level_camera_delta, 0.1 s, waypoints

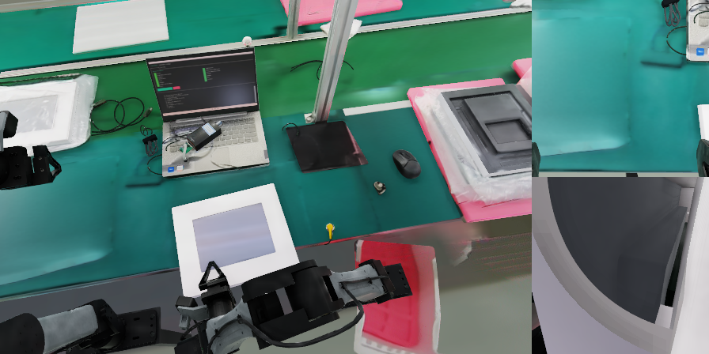R -131 821 167, -25 39 89, -14 -92 36, 72. L -452 503 292, -9 88 47, 98 0 20, 97. Camera 817, 0 87 49, 100 0 0

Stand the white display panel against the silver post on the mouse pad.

R500490501500500502501 L500500500500499499501
